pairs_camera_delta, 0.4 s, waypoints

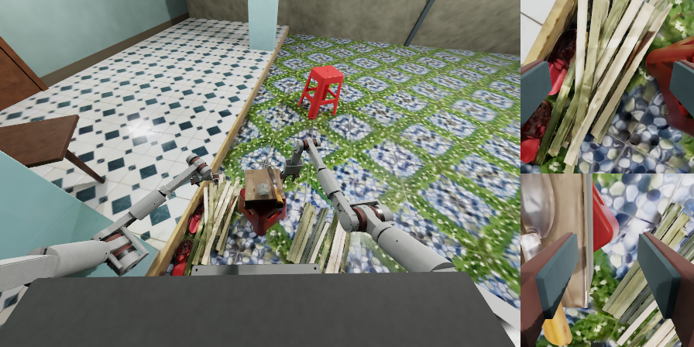R 159 40 1014, -2 49 87, 99 -8 6, 43. L -288 54 967, -9 34 93, 96 -21 17, 78. Base. Camera 1252, 2 -61 -79

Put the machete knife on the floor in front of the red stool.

R: position x=-71 y=+14 z=-5 rotation rx=-2.1 ry=-6.4 rz=-7.3 grip=+1 | L: position x=+0 y=+0 z=+0 rotation rx=+0.0 ry=+0.0 rz=-0.1 | base forward=+0 left=+0 turn_left=+0.0
